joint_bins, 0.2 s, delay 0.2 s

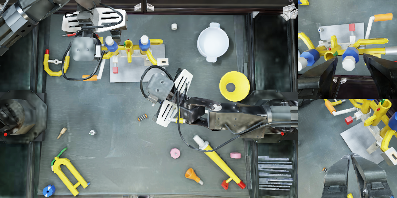R joints -1 -8 19 -35 41 47, 81 -21 245, 38 63 -68, 88 -48 5, 0. L joints 37 14 -24 -17 101 122, 204 95 277, -24 -15 -96, -1 99 -15, 46. Camera 1 -5 857, 8 -2 -100, 0 -100 2

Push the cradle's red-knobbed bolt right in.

138 154 116 88 147 168 0 115 123 132 140 129 115 190
